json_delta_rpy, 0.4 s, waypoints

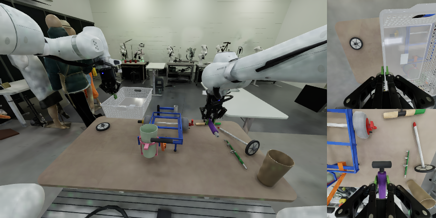R 458 -254 202, 0 0 -100, 7 -100 0, 26. L 547 298 293, 0 -13 -99, -3 -99 13, 7. Camera -102 -27 571, 88 4 -47, 6 -100 1

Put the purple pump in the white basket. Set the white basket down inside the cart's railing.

{"right": {"position": {"x": 3.0, "y": -1.7, "z": 1.1}, "rotation": {"roll": 0.1, "pitch": 0.2, "yaw": -0.3}, "grip": 0.00}, "left": {"position": {"x": 28.4, "y": -144.3, "z": -6.9}, "rotation": {"roll": 0.5, "pitch": 0.4, "yaw": 0.7}, "grip": 0.00}}
